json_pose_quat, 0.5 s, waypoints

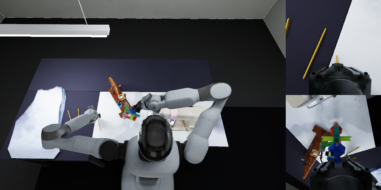R 334 122 350, 25 48 -84, -90 43 -2, 19. L 393 484 15, 33 11 -94, 33 -94 0, 3. Camera -170 42 1427, 50 1 -87, 1 -100 0
{"right": {"position": [0.334, 0.122, 0.350], "rotation": [0.243, -0.513, 0.811, 0.141], "gripper": 0.019}, "left": {"position": [0.393, 0.484, 0.015], "rotation": [0.028, -0.970, -0.164, -0.175], "gripper": 0.003}}

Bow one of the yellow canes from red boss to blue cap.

{"right": {"gripper": 0.000}, "left": {"position": [0.392, 0.483, 0.034], "rotation": [0.025, -0.970, -0.164, -0.177], "gripper": 0.000}}
